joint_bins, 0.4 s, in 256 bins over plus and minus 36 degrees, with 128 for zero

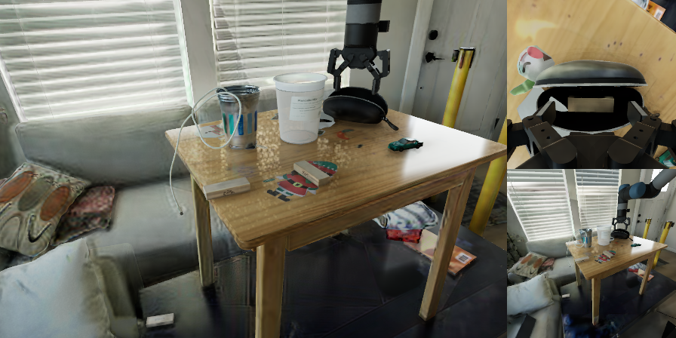R joints -200 -62 95 -123 -90 51, 632 -92 78, -1 0 -100, -95 -33 1, 85. Camera 154 596 280, 71 -53 -46, -61 -79 -4

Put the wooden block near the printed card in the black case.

128 125 125 135 128 128 255
